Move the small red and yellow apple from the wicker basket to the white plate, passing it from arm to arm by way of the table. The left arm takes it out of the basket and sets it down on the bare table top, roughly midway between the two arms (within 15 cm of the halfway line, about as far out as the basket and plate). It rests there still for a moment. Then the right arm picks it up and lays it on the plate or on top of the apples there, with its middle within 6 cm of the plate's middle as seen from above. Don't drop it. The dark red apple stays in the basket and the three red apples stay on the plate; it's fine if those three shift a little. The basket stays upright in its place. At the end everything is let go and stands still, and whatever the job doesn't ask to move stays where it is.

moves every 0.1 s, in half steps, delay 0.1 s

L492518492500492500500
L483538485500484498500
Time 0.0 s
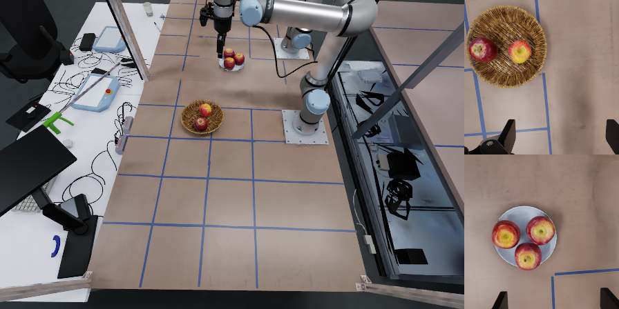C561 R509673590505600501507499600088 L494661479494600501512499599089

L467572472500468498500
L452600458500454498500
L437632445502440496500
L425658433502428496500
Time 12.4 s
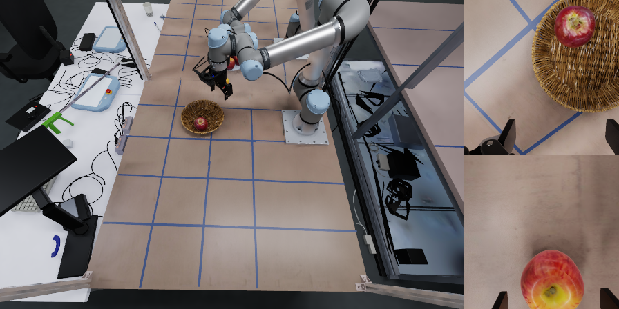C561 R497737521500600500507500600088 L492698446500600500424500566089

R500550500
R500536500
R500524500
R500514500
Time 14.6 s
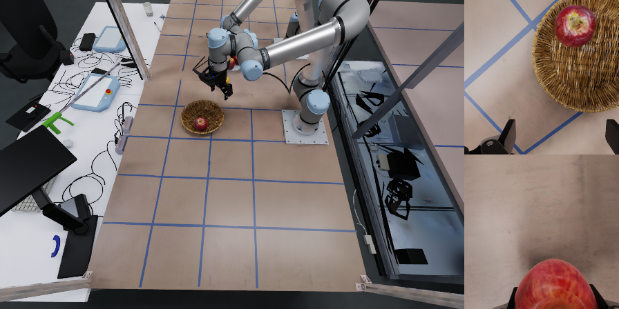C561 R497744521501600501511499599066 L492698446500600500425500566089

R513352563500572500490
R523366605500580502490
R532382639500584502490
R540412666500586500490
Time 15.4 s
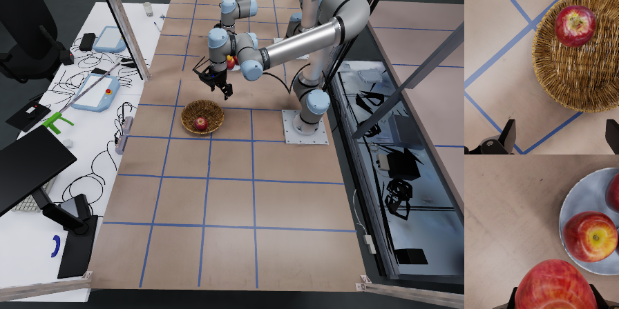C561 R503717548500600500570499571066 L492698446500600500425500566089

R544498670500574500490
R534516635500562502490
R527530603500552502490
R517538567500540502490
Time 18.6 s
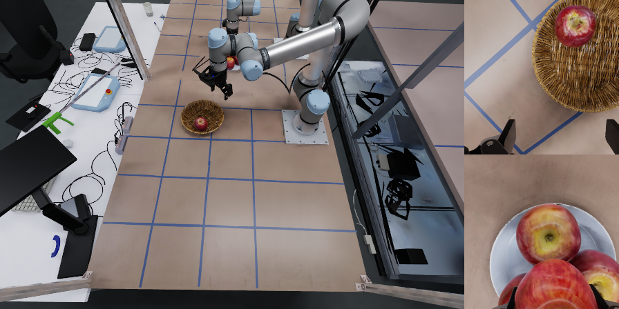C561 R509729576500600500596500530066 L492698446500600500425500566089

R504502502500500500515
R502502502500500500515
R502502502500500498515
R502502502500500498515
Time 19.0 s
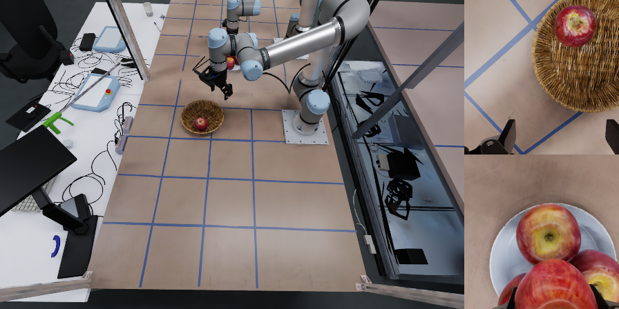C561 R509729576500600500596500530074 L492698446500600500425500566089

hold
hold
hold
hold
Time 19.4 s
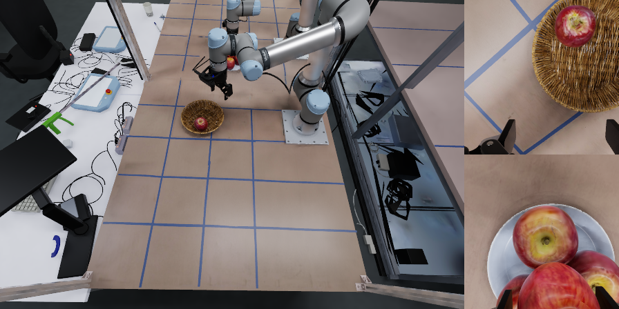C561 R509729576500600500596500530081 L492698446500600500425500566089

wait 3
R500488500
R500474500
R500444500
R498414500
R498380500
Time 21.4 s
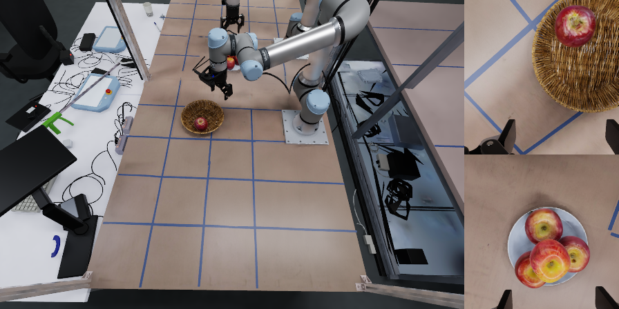C561 R509697576501600500596499530081 L492698446500600500425500566089

hold
hold
hold
hold
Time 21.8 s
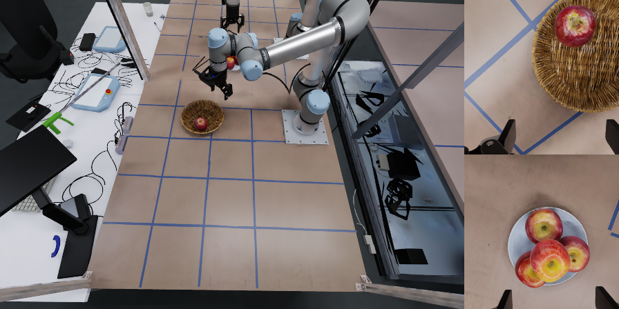C561 R509697576500600500596500530081 L492698446500600500425500566089

hold
hold
hold
hold
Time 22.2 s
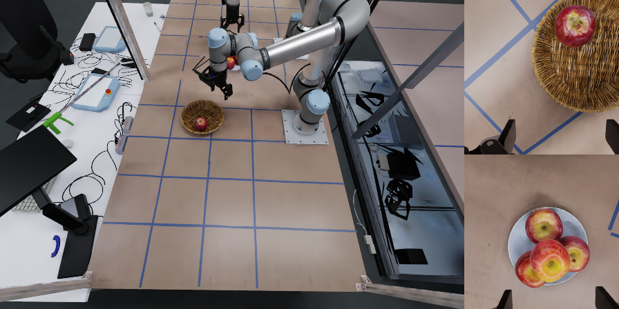C561 R509697576500600500596500530081 L492698446500600500425500566089

hold
hold
hold
hold
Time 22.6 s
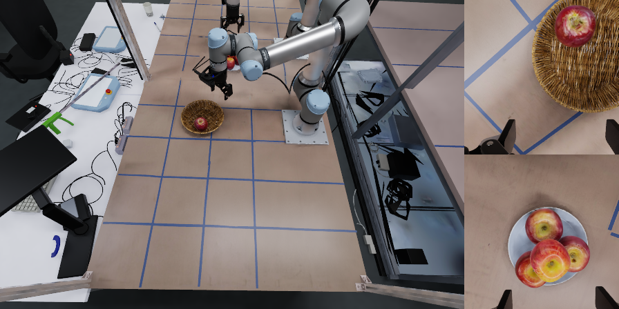C561 R509697576500600500596500530081 L492698446500600500425500566089

hold
hold
hold
hold
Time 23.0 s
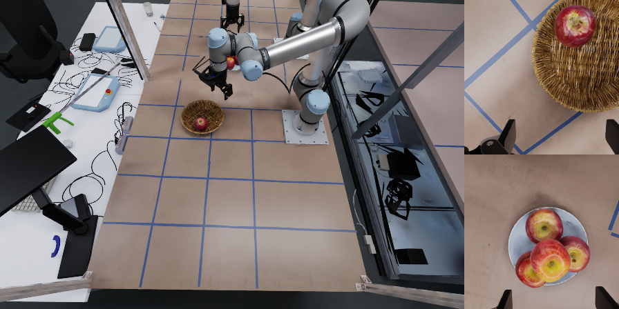C561 R509697576500600500596500530081 L492698446500600500425500566089

done
